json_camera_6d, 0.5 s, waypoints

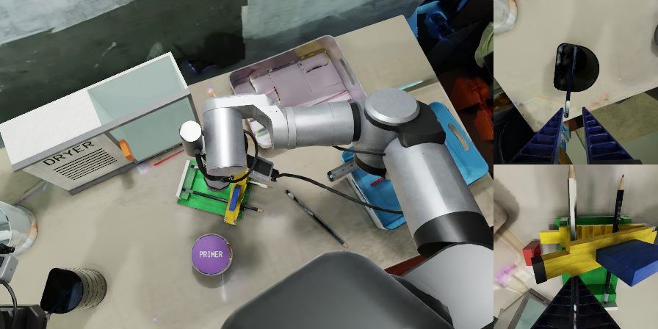R -60 20 939, -1 25 97, -26 93 -24, 5. L -376 274 735, 7 18 98, 100 -3 -7, 28. Camera 982, 0 -25 -97
{"right": {"position": [-0.060, 0.020, 0.939], "rotation": [0.965, 0.255, -0.057, -0.261, 0.935, -0.241], "gripper": 0.005}, "left": {"position": [-0.376, 0.274, 0.735], "rotation": [-0.015, -0.984, 0.177, 0.998, -0.027, -0.065], "gripper": 0.028}}

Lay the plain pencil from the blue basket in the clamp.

{"right": {"position": [-0.066, 0.043, 0.940], "rotation": [0.966, 0.251, -0.058, -0.258, 0.935, -0.242], "gripper": 0.000}, "left": {"position": [-0.393, 0.285, 0.726], "rotation": [0.042, -0.983, 0.181, 0.997, 0.030, -0.071], "gripper": 0.028}}
